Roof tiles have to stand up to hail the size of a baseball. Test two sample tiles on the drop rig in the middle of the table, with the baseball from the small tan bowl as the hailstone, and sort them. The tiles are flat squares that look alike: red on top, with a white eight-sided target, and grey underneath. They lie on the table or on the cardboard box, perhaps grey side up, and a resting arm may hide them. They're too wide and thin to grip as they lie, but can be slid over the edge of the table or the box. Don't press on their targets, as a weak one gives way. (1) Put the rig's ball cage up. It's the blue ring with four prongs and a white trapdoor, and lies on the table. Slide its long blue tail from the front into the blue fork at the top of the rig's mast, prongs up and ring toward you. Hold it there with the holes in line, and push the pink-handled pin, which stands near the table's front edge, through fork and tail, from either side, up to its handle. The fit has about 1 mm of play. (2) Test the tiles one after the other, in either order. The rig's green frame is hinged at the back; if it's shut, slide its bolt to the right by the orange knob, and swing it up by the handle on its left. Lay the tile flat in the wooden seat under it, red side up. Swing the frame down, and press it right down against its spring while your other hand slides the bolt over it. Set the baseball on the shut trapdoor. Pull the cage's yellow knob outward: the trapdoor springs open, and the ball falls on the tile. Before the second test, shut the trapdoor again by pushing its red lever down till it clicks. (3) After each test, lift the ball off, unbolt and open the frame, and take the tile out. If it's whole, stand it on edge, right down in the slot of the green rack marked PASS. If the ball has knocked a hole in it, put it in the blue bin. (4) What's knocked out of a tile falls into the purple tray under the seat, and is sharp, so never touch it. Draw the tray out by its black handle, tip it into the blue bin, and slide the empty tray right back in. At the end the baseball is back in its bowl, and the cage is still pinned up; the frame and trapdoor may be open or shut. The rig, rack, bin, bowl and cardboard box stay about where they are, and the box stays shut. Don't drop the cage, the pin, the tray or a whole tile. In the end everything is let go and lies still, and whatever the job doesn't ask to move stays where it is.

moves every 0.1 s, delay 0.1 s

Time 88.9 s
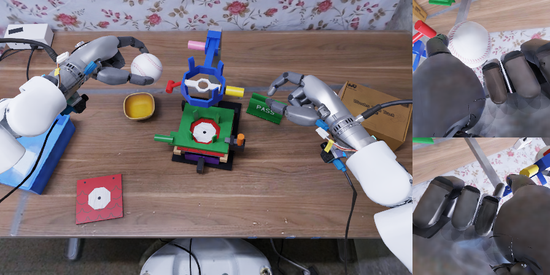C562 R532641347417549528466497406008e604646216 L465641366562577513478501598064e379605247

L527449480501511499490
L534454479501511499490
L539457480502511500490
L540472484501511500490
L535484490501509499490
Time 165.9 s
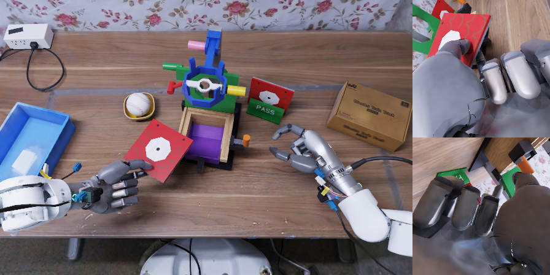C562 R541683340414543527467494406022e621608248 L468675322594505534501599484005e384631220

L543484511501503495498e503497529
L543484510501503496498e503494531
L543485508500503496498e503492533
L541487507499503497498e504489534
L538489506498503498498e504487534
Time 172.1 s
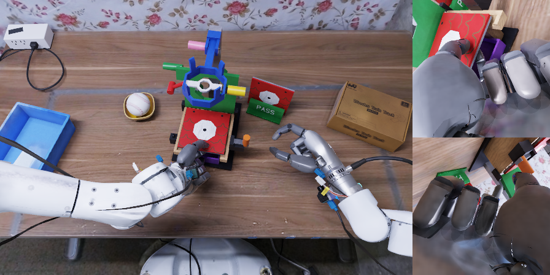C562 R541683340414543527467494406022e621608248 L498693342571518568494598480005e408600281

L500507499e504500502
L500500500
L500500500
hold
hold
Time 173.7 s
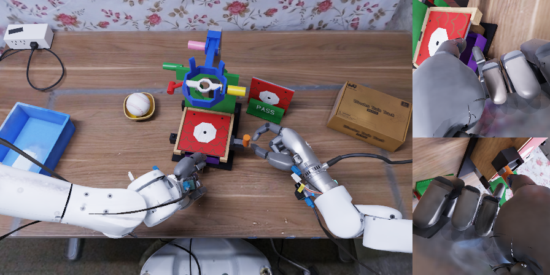C562 R528684342414544526468493406008e617611253 L496693332573527562487595473014e406594280

R500498501 L492485499505515511500e505460506
L489485503506516511500e508456506
L489484505507517512500
L486485507507516512500
L487486508506515512500
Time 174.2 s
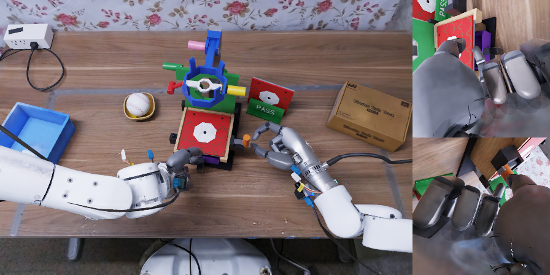C562 R528683342414543527468494406008e617611253 L493685333582536544465593489014e408577282

L486487512506514512500e510464499
L486487514507515511500e513465499
Re501504495 L485488517508516512500
Re501504495 L483491517507515512500
L484492518507514512500
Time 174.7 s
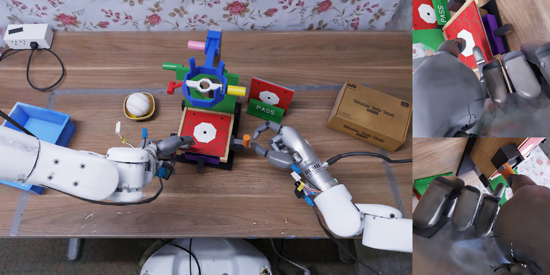C562 R528683342414543527467494406008e617611253 L488679339583548526447584512014e412562281

R500503498 L484493519507514512500
L485494520507514512500
L484494521507514511500
L484494521507514511500
L484495522507514512500
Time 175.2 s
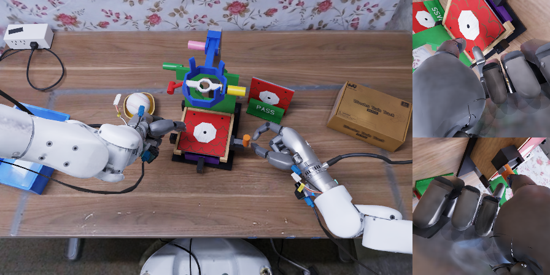C562 R528683342414543527467494406008e617612252 L482675348578562512439570537014e417554281

L485495522507514512500
L485495522507514512500e501498499
L484495521507514512500e497500499
L486495522507514511500
L487496521507514511500
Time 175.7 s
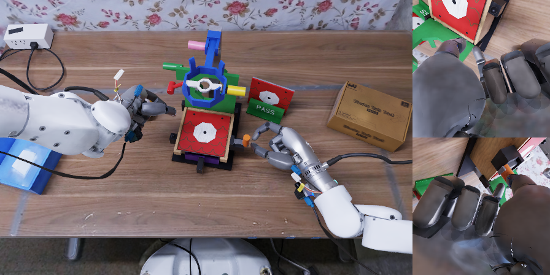C562 R528683342414543527467494406008e617612252 L476673358565576501440551562014e420552281

L485496522507513512500
L486496521507513512500e498503501
L487496521507514512500e495506501
L489496521506513510500
L490496520506514511500
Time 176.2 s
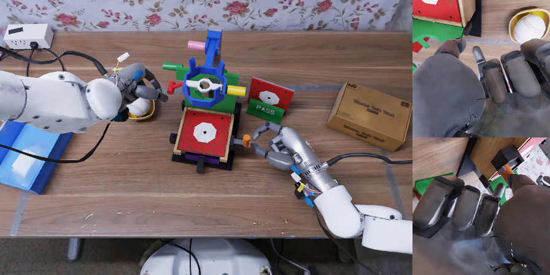C562 R528683342414543527467494406008e617612252 L471670369548588497450530582014e421552282

L490496519507514512500
L490497518507513511500e496508502
L491498517507514511500e493510502
L493498517506513510500
Re501503496 L497496516507513511500
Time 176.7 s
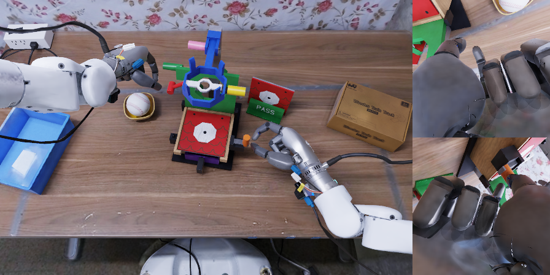C562 R528683342414543527467494406008e617612252 L467668378529596499470511595014e422554283

Re501503495 L496497515507514512500
L497498512507514512500e497507502
L497498511506514511500e493508501
L503497509506513510500
L507497507507514510500
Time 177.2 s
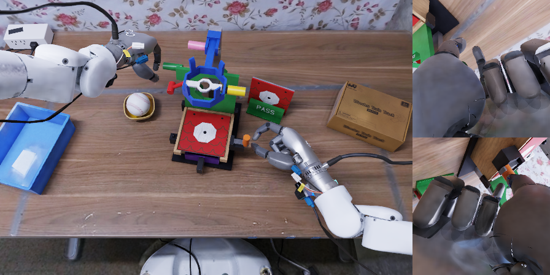C562 R528683342414543527467494406008e618613251 L467666384509599506495495600014e424557284

L518499500505509507500
L526500494503503503500e505500501
L520499478507501499500e490495496
L508499466513500496500
L498502465510500497500
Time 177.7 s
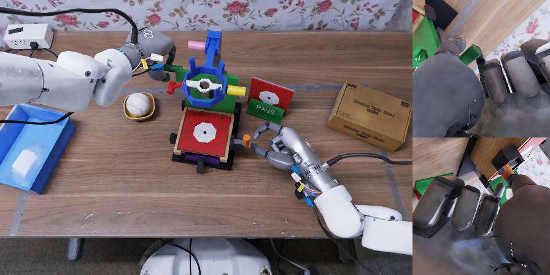C562 R528683342414543527467494406008e618613251 L474664382503598519506481598014e425556284

L497509463510501498500
L494510464513500498500
L494513467510500498500e473522498
L495520467510500498500e469536499
L495523467513499496500
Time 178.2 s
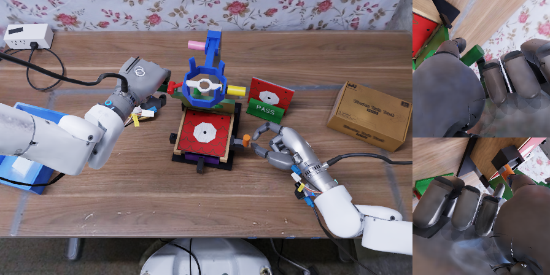C562 R528683342414543527467494406008e618613251 L472666368507591541505459591014e416561282

L498524469509500497500
L497530471509499497500
L497530476513499496500e457591468
L497531476509498495500
L495536481509498496500
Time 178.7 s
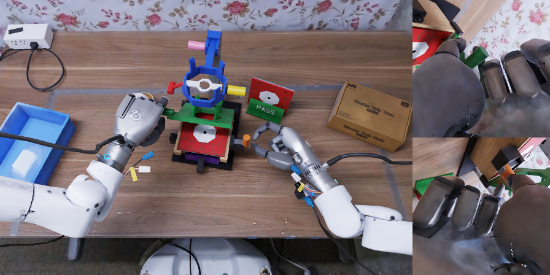C562 R528683342414543527467494406008e618613251 L471676356511579561504439579014e398593274

L497532488513499497500
L493537487510498497500
L492535491506497498500
L493526497505498498500
L495520499505498499500
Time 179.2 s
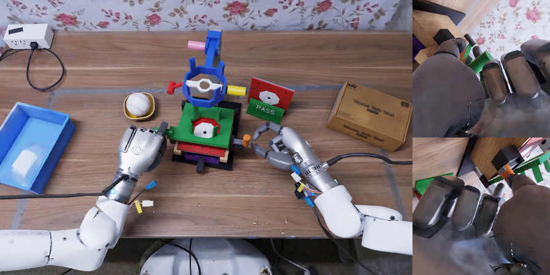C562 R528683342414543527467494406008e618613251 L470689350515566574501425566014e396622260

L496517499504498499500
L497514499503499499500
L497509499
L497507500
L498509499e502511488
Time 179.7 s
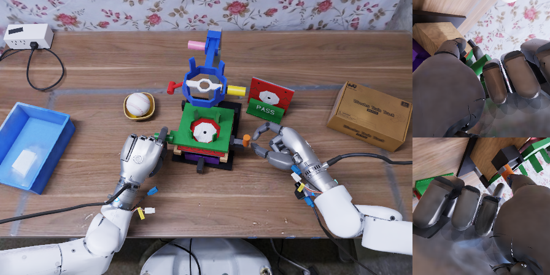C562 R528683342414543527467494406008e618613251 L470695350515560578499421561014e398633252

L498511499e502513486
Re501503496 L497513498
Re501503496 L496514497
L497511497
L497508497e500505493
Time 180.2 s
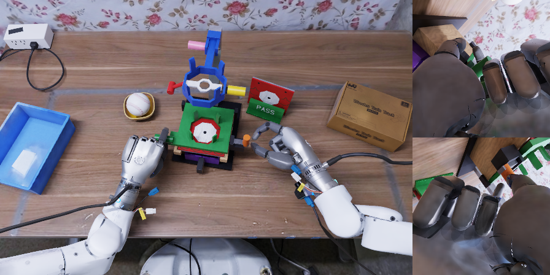C562 R528683342414543527467494406008e618613250 L470697351515560579499420560014e399637249

L497507497e500504493
L497507498
L497507498
L497507497
L497506498
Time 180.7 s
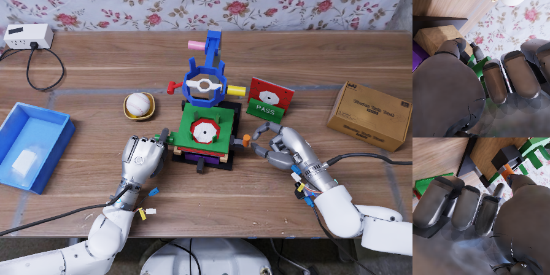C562 R528683342414543527467494406008e618614250 L470697351515560579499420560014e400638248

L497506498
R497500501 L497506498
R494500501 L497506498
R494499501 L497506498
R493498501 L497506498
R493499502 L497506498
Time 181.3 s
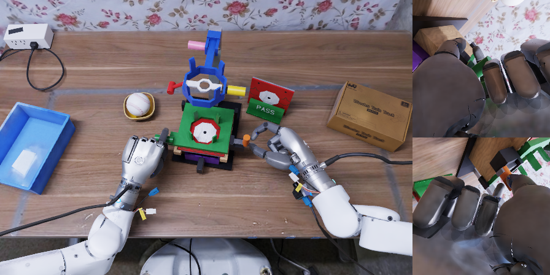C562 R527684342414544527467494406008e618614250 L470697351515560579499420560014e400638248

R494498502 L497506498
R493498502 L497506498
R491498502 L497506498
R492498501 L497506498
R492498501 L497506498
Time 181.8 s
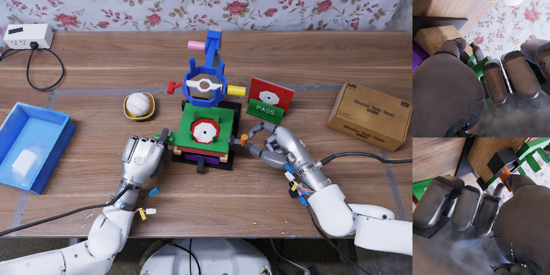C562 R525684343414544527467494406008e617615251 L470697351515560579499420560014e400638248

R491498501 L497506498
R492498501 L497506498
R495498501 L497506498
R497498501 L497506498
R498498500 L497506498
